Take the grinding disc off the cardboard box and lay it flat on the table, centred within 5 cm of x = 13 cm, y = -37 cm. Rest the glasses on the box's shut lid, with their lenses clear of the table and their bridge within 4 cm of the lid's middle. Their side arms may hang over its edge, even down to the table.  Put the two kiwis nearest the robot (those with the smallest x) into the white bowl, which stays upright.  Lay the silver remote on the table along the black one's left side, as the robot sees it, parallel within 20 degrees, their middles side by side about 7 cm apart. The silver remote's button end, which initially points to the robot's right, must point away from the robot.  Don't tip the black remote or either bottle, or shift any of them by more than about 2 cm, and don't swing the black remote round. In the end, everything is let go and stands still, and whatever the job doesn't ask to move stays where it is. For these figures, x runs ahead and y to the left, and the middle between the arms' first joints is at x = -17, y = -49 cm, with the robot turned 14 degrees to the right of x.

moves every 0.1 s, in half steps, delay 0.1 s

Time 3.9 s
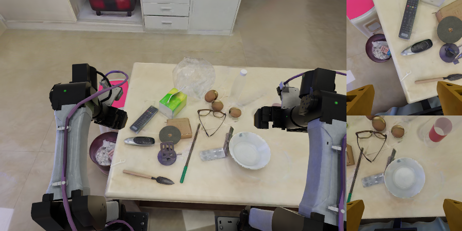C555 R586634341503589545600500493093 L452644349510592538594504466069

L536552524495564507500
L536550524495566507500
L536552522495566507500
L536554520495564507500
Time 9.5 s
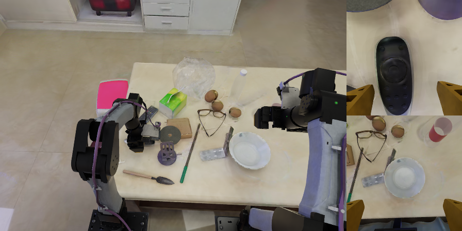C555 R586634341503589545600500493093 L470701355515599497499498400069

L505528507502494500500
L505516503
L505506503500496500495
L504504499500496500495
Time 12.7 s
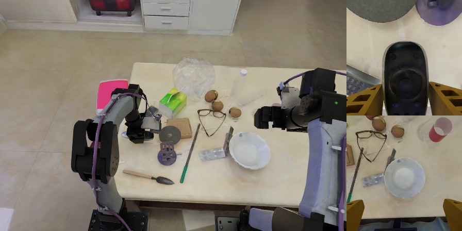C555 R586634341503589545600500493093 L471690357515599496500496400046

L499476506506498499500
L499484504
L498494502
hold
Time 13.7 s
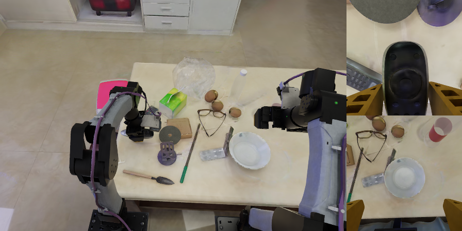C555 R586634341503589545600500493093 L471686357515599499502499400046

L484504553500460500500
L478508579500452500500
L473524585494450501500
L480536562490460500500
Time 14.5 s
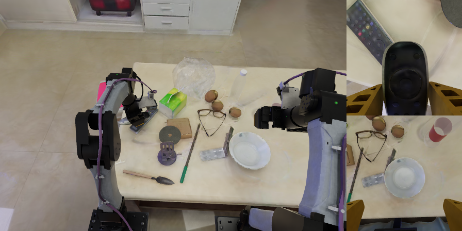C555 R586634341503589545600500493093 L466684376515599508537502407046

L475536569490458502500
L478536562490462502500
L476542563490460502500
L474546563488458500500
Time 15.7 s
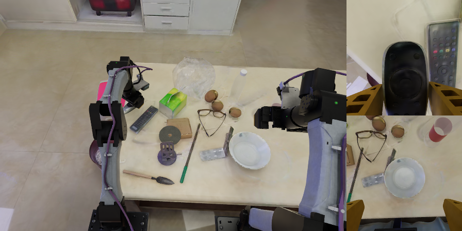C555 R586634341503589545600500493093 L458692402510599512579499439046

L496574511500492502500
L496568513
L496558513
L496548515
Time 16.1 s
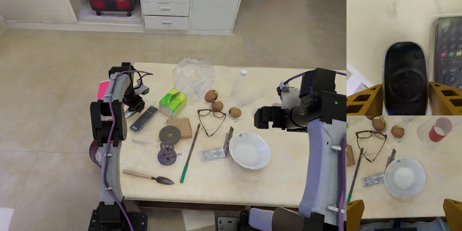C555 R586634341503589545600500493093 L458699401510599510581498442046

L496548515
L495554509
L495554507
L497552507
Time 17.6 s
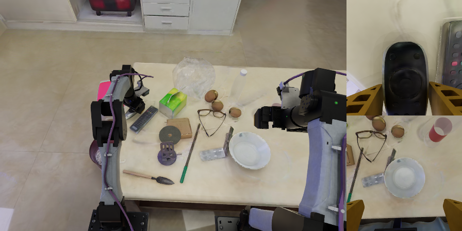C555 R586634341503589545600500493093 L458702403509599512582499442046

L498534502
L498534500
L498534500
L498534500
L498534500
L498534500
L498532500
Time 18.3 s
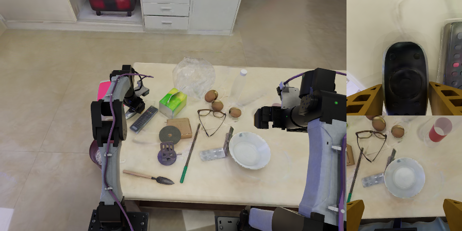C555 R586634341503589545600500493093 L458703403509599513582500442046

L498528498
L498520498
L500518498
L500516500
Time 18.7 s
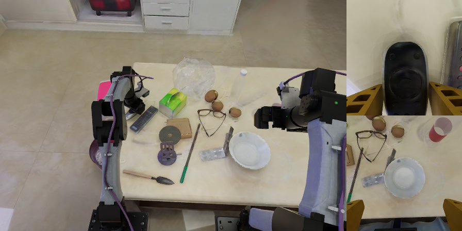C555 R586634341503589545600500493093 L458705403509599512582500442046

L500516498
L500514500
L500514500
L500514498496500501514
L500514498496500501508
L500514498
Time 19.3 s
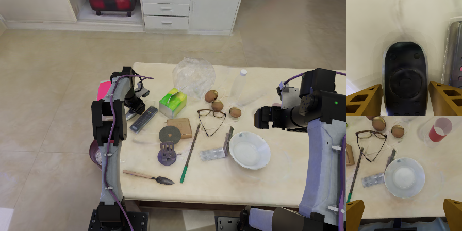C555 R586634341503589545600500493093 L458705403509599512582500442054

L500514500
L500514502
L500514502
L498512502
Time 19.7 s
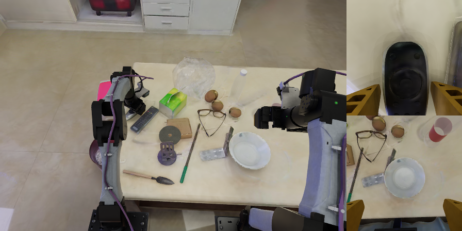C555 R586634341503589545600500493093 L458705403509599512582500442055

L498490502
L499468504
L499434504500500500500
L498410498500498498500
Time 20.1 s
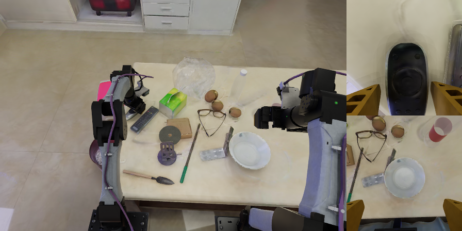C555 R586634341503589545600500493093 L458702404509599514582501442054

L501400484500492486500
L507396470500486476500
L522418446494478462495
L538416433495474454495
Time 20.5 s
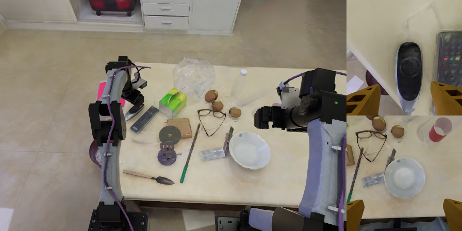C555 R586634341503589545600500493093 L457691404512598515584498446053

L552428421494472450490
L560444423493472446490
L563464429493470446490
L563472437495468446494
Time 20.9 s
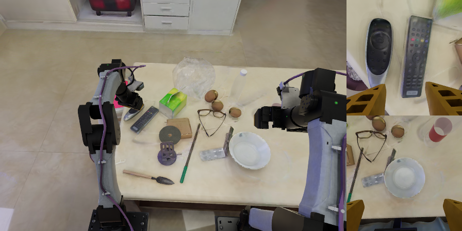C555 R586634341503589545600500493093 L462685390529595510589477461040

L561472439495468446500
L562466443499468445500
L560462448499468445500
L562462445499468445500
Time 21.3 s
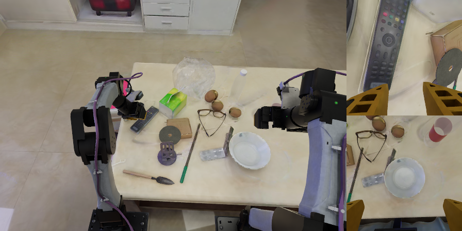C555 R586634341503589545600500493093 L469687377547588508587455479036

L560464448499470445500
L560468446497470446500
L559476450497470444500
L556482456499470445500
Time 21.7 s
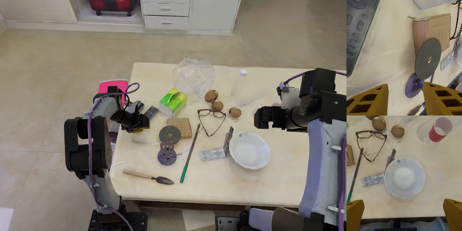C555 R586634341503589545600500493093 L476688364563577510577437498036

L541478479503478457500
L536482496508480462500
L530486507511484466500
L528494499509486468500
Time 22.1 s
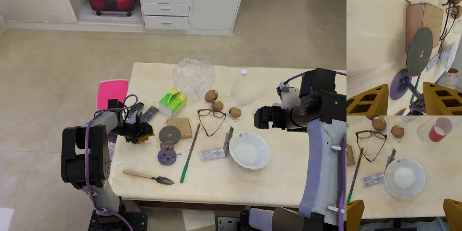C555 R586634341503589545600500493093 L481691358573566516565425512036

L525492502507488470500
L520480509512492476500
L516478514513496480500
L514480514514498484500
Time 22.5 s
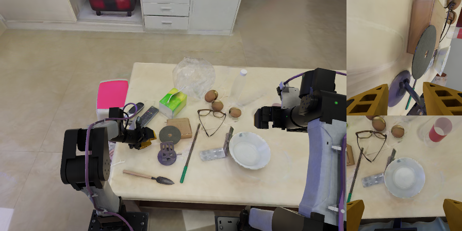C555 R586634341503589545600500493093 L483695356578560520557420519036

L514486510512498484500
L515492504508500485500
L515496504508500485500
L515498504508500485500
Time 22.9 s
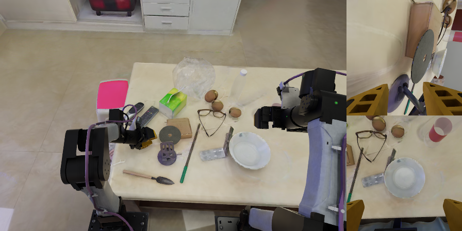C555 R586634341503589545600500493093 L484696357579557523554418519036

L512498502506502487500
L512496500504502487500
L512492502504504489500
L512490500504504489500
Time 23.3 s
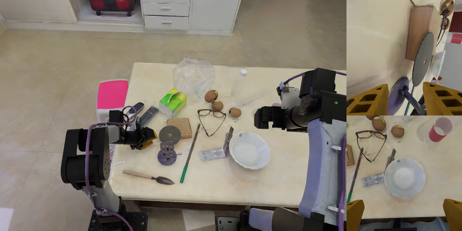C555 R586634341503589545600500493093 L484697358579555525552417519036

L512492496502504489500
L512492496502506489500
L512492496502506489500
L512492496503506491500
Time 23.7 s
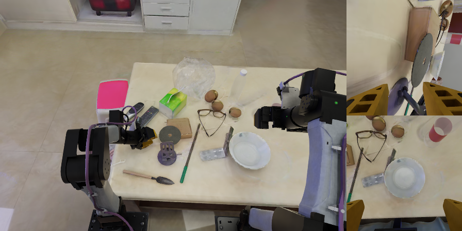C555 R586634341503589545600500493093 L484696358579555526552416519036

L512492496503506491500
L512492496505506491500
L512492496503506491500
L512492496503506491500
L512492496503506491500
L512492496503506491500
L512492496503506491500
L510492496503504491500
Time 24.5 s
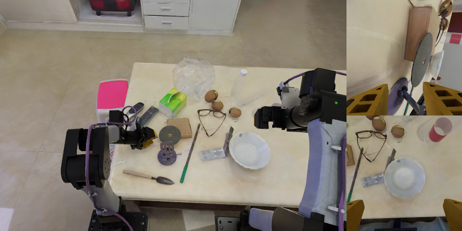C555 R586634341503589545600500493093 L484696358580554525551416519036

L506494499503504495500
L504496499
hold
hold
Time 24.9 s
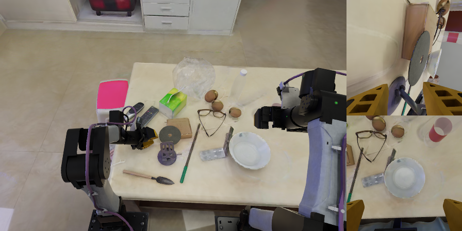C555 R586634341503589545600500493093 L485696357582552525549415519036

L511500504504500499500
L519502507504496499500
L528504510504494499500
L534506511502492500500
L532504519502488502500
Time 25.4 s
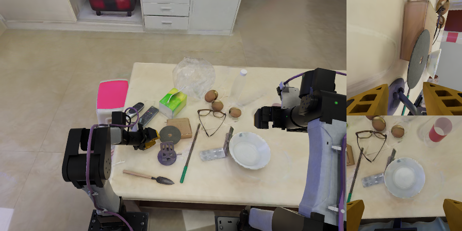C555 R586634341503589545600500493093 L487696357582551525548414518036

L528504524503486504500
L525504526503484504500
L523504527503484504500
L512502524505486503500
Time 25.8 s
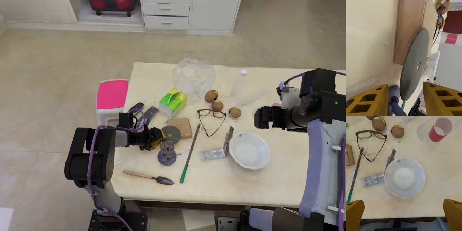C555 R586634341503589545600500493093 L494697358582550527546414520036

L501502520503488506500
L495504517503490506500
L496506511503492506500
L496502511503492506483
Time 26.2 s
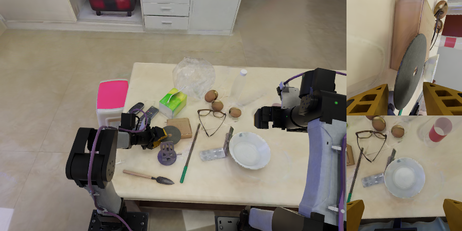C555 R586634341503589545600500493093 L495697360581550529546413520036

L495500509503494506483
L497492509501494506484
L499482508503494506493
L502470510503494504493
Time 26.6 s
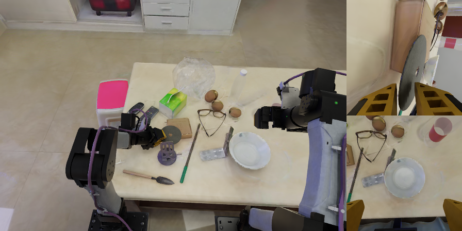C555 R586634341503589545600500493093 L495697360581550530546414521016

L502458510503494504500
L504446512503494506495
L506442513503496506500
L507440515503496506490
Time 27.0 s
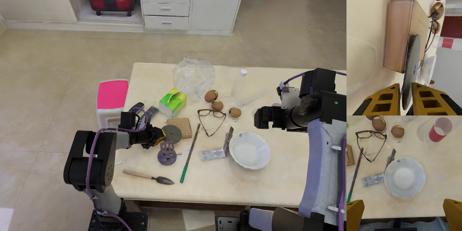C555 R586634341503589545600500493093 L496693360581550530545413521008

L504442513501494506492
L499442508497492507500
L494446503493492507500
L495428509501494506500
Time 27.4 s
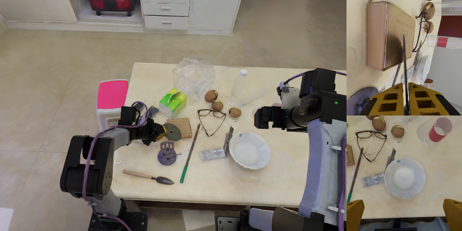C555 R586634341503589545600500493093 L497687360581550529545413521002

L498418512507494505500
L498436511507494505498
L497458507505494505498
L497472507503494506498
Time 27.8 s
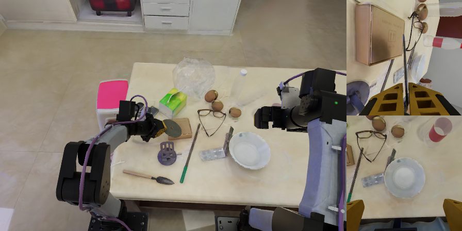C555 R586634341503589545600500493093 L497679361581550530546414522002

L497474509505496505498
L498472512507496505498
L500468514509496505498
L499468516511496504498
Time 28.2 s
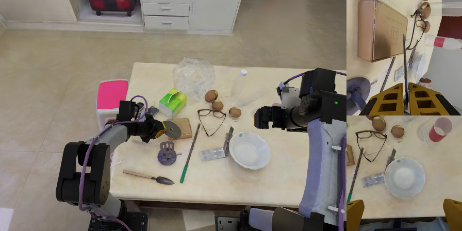C555 R586634341503589545600500493093 L496680360581552528546415524002

L499468516511496504498
L499468516511496504498
L499468516511496504498
L499468516511496504498
L499468516511496504498
L500472512511496502498
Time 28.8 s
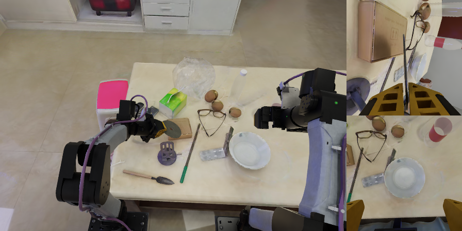C555 R586634341503589545600500493093 L496679361580552529547415524002

L499480508506496501498
L499492504
hold
hold
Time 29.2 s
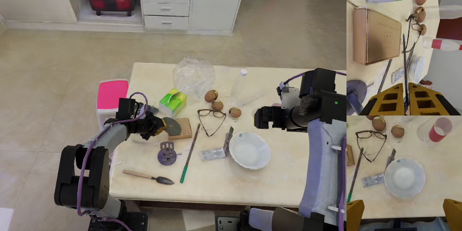C555 R586634341503589545600500493093 L496676362580552532547414522002

hold
L500480502502500502498
L498460502
L478430487508504501498
L457410471512508502498
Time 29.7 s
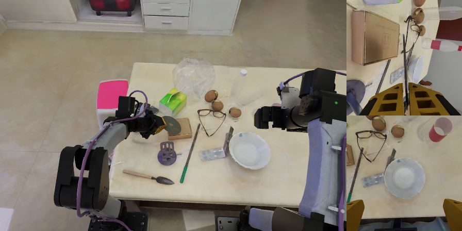C555 R586634341503589545600500493093 L496674362579552532547415522002

L437428451516512501498
L428452443516514499498
L432478432514518500498
L460492444508518499498
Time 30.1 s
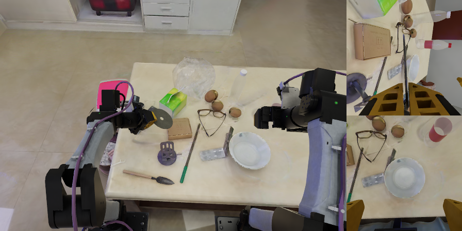C555 R586634341503589545600500493093 L486661359578550538549414513002

L460488444513520496498
L454482443519520495498
L437476437523520494498
L459478450519518495498
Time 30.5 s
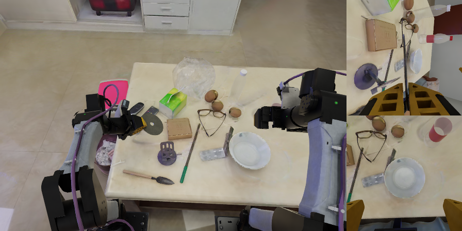C555 R586634341503589545600500493093 L476660352579550537551414506002

L467496447513520494498
L464520443507520491498
L461528448502516489498
L471548458494514489498
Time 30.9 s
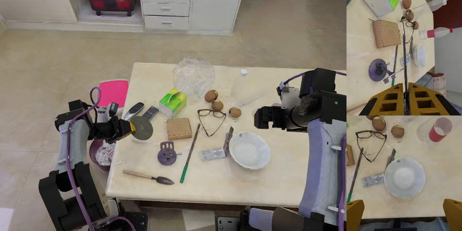C555 R586634341503589545600500493093 L467659347579549537554416496002

L490560463490514489498
L497554472488510490498
L502572475478506491498
L506586475472504492498
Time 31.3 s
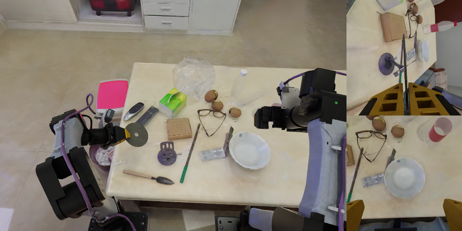C555 R586634341503589545600500493093 L463666344581549532553416494002

L507578479474502492498
L505588481473502494498
L506588485473500496498
L508582485473500494498
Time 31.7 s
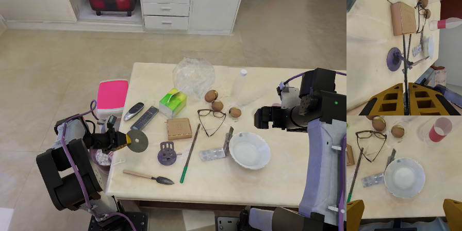C555 R586634341503589545600500493093 L462676343581552527554416500002

L509578482473500494498
L510568484477500494498
L511562482477500494498
L513558478478500491498
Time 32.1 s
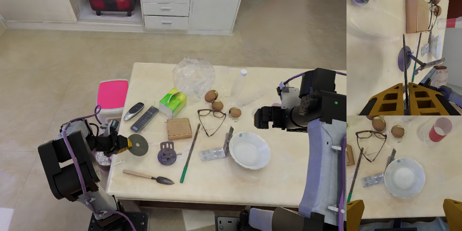C555 R586634341503589545600500493093 L462685344580555524555417505002

L513550478482498491498
L512546476482498491498
L512538476484498490498
L512536476484498490498
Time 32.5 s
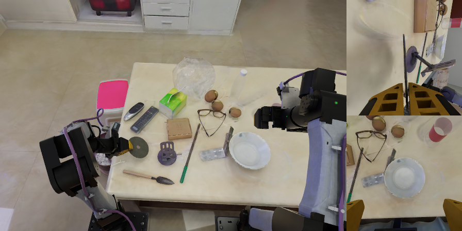C555 R586634341503589545600500493093 L462690344580556523556417507002

L514536475484498488498
L514538473482498489498
L514538473482500489498
L516532473484500488498
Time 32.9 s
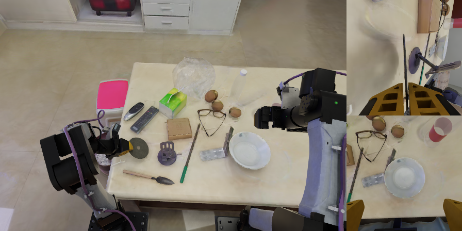C555 R586634341503589545600500493093 L462692344580556523556417507002

L516526473484500488498
L516520471484500490498
L516520471484500488498
L516520471484498488498
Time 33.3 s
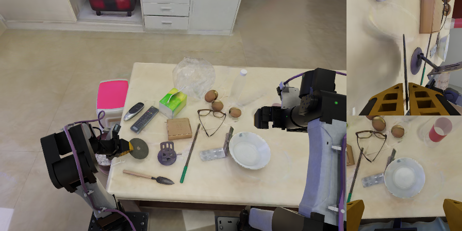C555 R586634341503589545600500493093 L461694345580556523556417507002

L516518471484498488498
L518518471484498488498
L516518471484500488498
L516518471484500488498
L516516471484500488498
L516516471484500488498
L516516471484500488498
L516516471484500488498
L516516471484500488498
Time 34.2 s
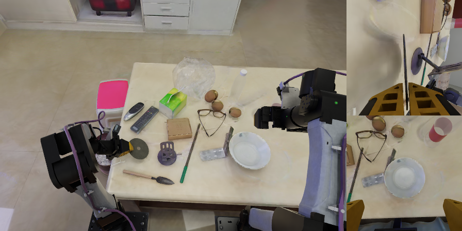C555 R586634341503589545600500493093 L461694344580556523556417507002

L516514473484500490498
L513506480489500492498
L508504485491500495498
L508504485491500495498
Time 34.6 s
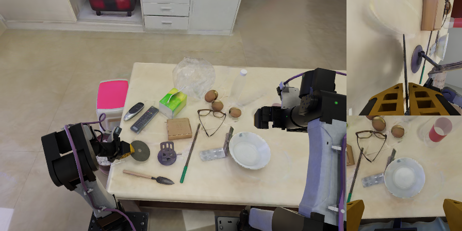C555 R586634341503589545600500493093 L463696343581554521553416510002

L506504485491500497498
L506504485493500497498
L506504487493500497498
L506504487493500497498
L504504489493500497498
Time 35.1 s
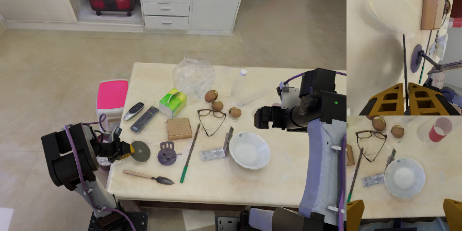C555 R586634341503589545600500493093 L463696342582554521553416511002

L504504489493500497498
L504504489494500499498
R499512516498506502486 L504504489494500499514
R499524533499510504486 L504504489494500499508
R499540555497518509492 L501508494494500499511
